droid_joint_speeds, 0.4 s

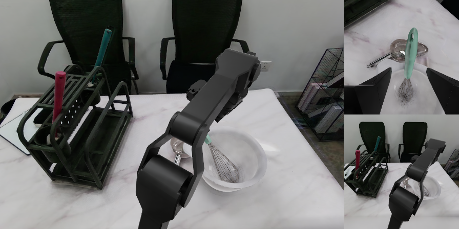R joints -67 113 115 -83 -21 -77, 347 215 201, 0 39 -92, 98 18 8, 62. Camera 36 -80 642, 40 59 -70, 84 -55 1

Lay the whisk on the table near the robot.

[0.06, 0.04, -0.03, 0.09, 0.02, 0.09, 0.41]
